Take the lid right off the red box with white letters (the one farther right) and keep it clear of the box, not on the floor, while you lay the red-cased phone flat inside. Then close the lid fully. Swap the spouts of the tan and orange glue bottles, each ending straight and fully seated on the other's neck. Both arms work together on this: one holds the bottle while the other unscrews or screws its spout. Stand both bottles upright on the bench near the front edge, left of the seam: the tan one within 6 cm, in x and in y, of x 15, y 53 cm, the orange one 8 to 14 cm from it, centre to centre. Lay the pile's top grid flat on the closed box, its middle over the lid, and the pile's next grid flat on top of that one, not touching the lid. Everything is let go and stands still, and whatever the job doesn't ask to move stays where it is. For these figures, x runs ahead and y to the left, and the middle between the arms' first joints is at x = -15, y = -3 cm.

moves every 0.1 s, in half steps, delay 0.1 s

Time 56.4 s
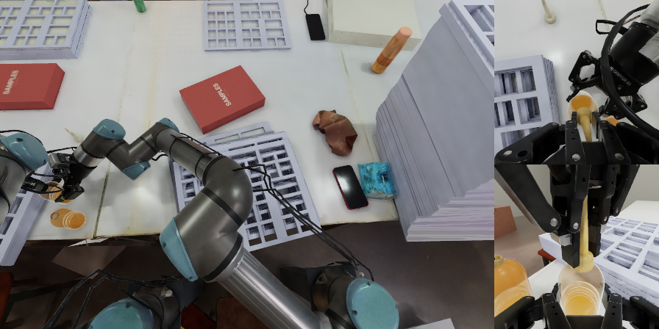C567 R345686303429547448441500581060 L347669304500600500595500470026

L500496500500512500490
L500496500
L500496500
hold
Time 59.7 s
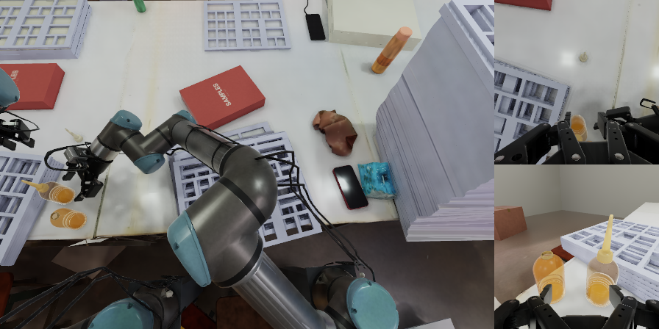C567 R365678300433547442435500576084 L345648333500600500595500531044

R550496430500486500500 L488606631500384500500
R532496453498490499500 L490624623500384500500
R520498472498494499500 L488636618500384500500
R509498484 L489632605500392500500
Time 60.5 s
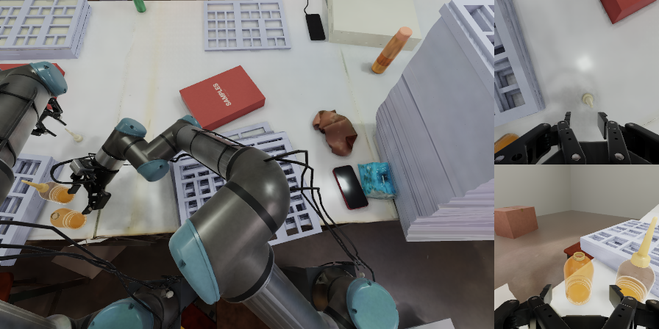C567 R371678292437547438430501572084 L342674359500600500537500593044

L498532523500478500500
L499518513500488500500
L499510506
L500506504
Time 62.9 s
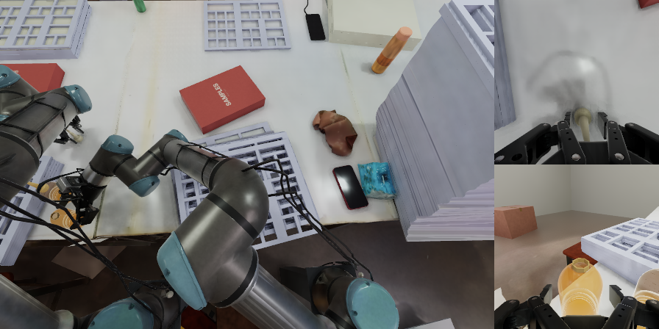C567 R361685281437547438430501572084 L342695363500600500527500596044

R499506497500500500460 L499504497500500500460
R498506499
R498506499500500500460 L499500497500500500470
R500504500500500500460 L499500497500500500474
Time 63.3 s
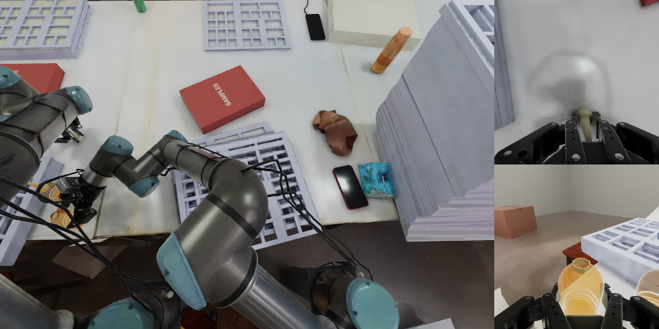C567 R360685281437547438430500572060 L342696363500600500527500596026

R500504500500500500460 L499500497500500500474
R501504498500500500460 L499500497500500500474
hold
hold
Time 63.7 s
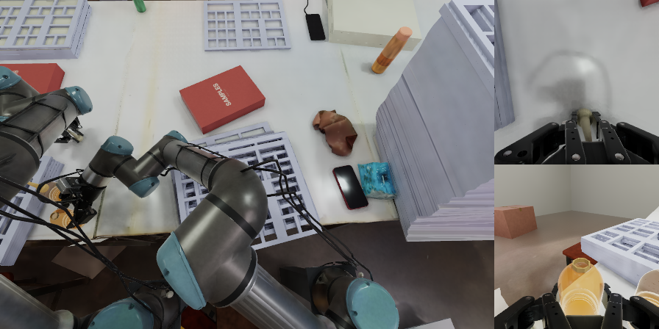C567 R360685281437547438430500572060 L342696363500600501527499596026

hold
R503504499
R503504499
R503504499
R503504499
R503504499
R503504499
R503504499 L499490497
R503504499 L499480497
R502504501 L500454491
R503504499 L500428485
R503504499 L499388460
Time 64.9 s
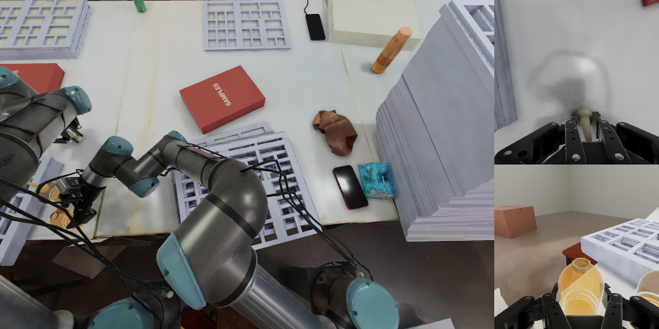C567 R360685281437547438430500572060 L342695362500600500527500596026

R503504499 L498362433
R503504499 L498340404
R503504499 L499328383
R502504501 L502326371500496500490
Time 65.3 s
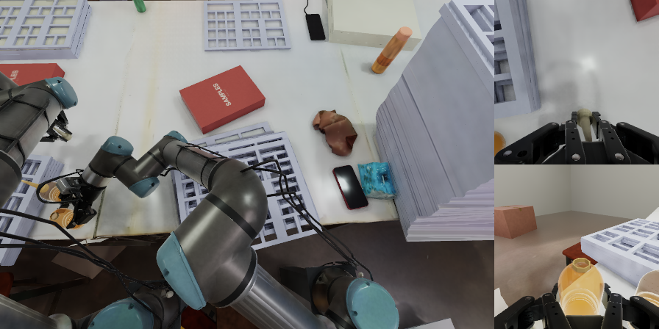C567 R360685281437547438430500572060 L342678353500600500527500596026

R503504499 L503328365500492500490
R502504501 L508344363500480500490
R503504499 L511360364500468500490
R503504499 L520386366500450500490
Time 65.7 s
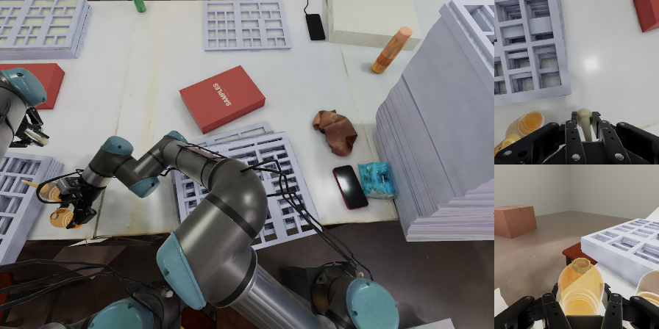C567 R360685281437547438430500572060 L342660339500600500524500597026

R503504499 L525408368500434500490
R503504499 L531432371500416500490
R503504499 L533448374500404500490
R502504501 L536464378500396500490
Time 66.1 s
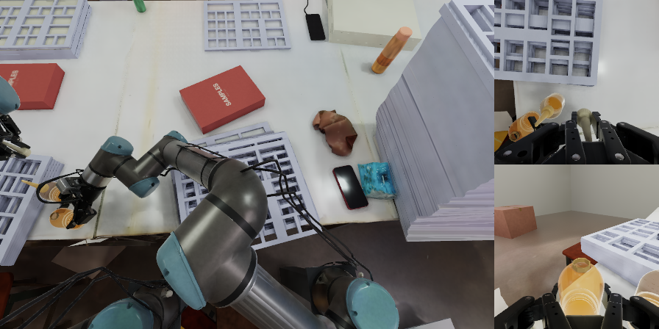C567 R360685281437547438430500572060 L345648321500600500494500600026

R502504501 L540472380500390500490
R503504499 L542482385500388500490
R503504499 L542490389500386500490
R503504499 L545498397500386500490
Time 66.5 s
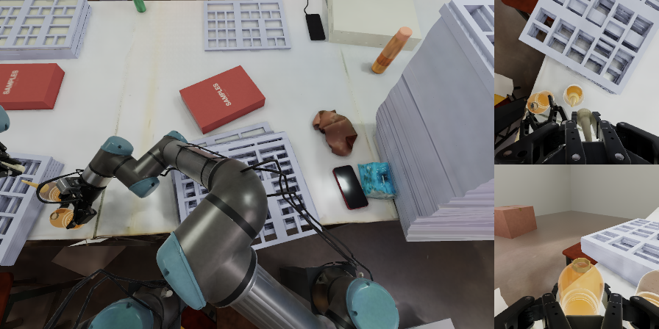C567 R360685281437547438430500572060 L349645307500600500450500587026

R503504499 L544506404500386500490
R502504501 L545514411500386500490
R502504501 L547520416499386502490
R502504501 L547526421499386502490
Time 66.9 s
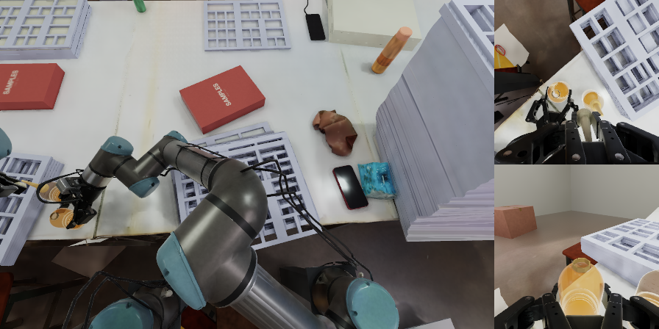C567 R360685281437547438430500572060 L354646297501600500419501559026

R503504499 L547528422499388502490
R503504499 L542534433502400501490
R503504499 L537538442502412501490
R503504499 L527548460502436501490
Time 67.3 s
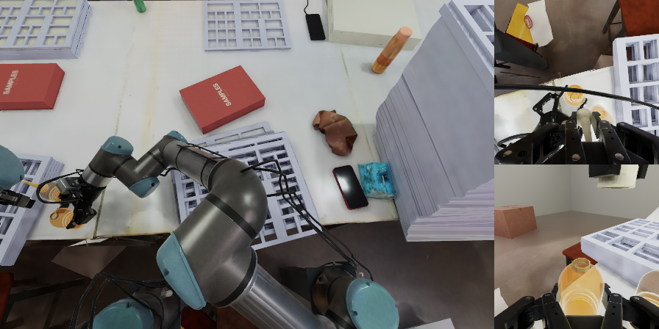C567 R360685281437547438430500572060 L359650287500600499401500516026

R503504499 L519554473502456501490
R503504499 L511554485500474500490
R503504499 L506550492500486500490
R503504499 L503534497500494500490
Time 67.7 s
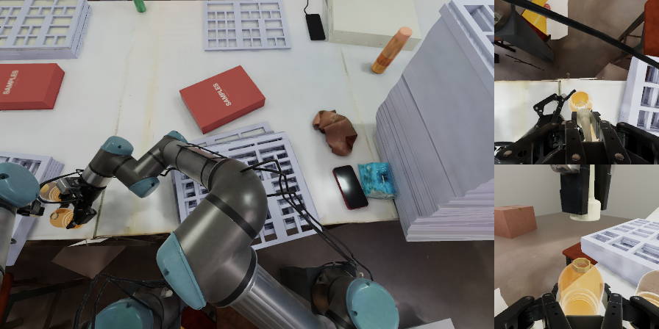C567 R360685281437547438430500572060 L362657283500600500400500493026

R502504501 L503522499
R502504501 L502510501
R503504499 L502504501
R503504499
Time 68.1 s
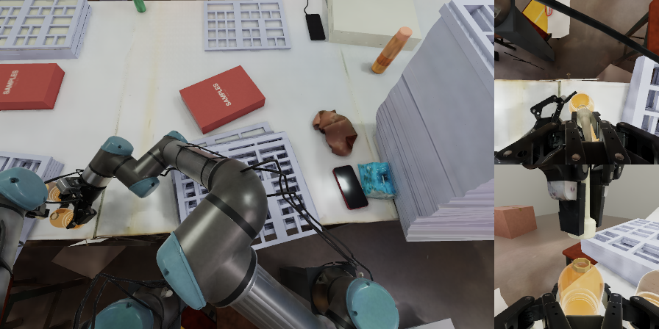C567 R360685281437547438430500572060 L362660283500600500400500492026

R503504499
R503504499
R503504499
R502504501
R502504501
R503504499
R503504499
R503504499
R503504499 L499502502
R503504499 L499506502
R503504499 L497518501
R502504501 L497528501
R502504501 L498538499
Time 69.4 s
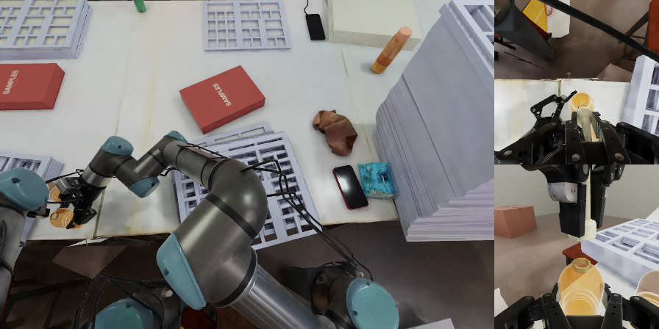C567 R360685281437547438430500572060 L362660283500600500400500492026

R502504501 L498544499
R503504499 L498542499
R503504499 L498540499
R503504499 L498536499
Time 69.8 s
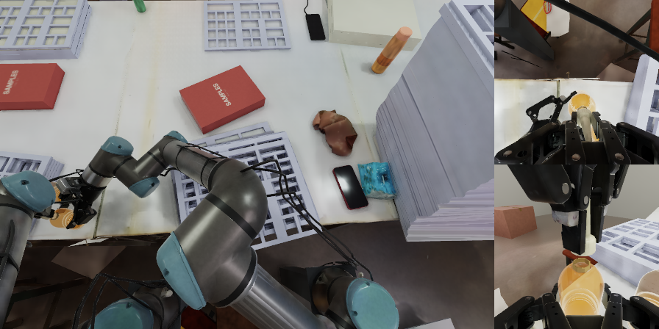C567 R360685281437547438430500572060 L362665283500600500400500493026

R503504499 L499532497
R503504499 L501526498500514500490
R503504499 L501522498500530500490
R503504499 L501516498500562500490
